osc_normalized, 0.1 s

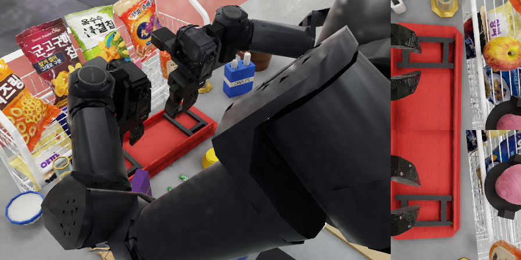R 467 -104 73, 26 -3 -96, -14 -99 -1, 36. L 491 72 73, 26 -4 -97, -14 -99 0, 35. Camera -13 426 726, 44 -55 -71, -78 -62 0

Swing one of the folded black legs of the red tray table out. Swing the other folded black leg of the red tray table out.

[-0.002, -0.004, -0.009, 0.000, 0.000, 0.000, 0.25, 0.001, 0.000, -0.005, 0.000, 0.000, 0.000, 0.26]
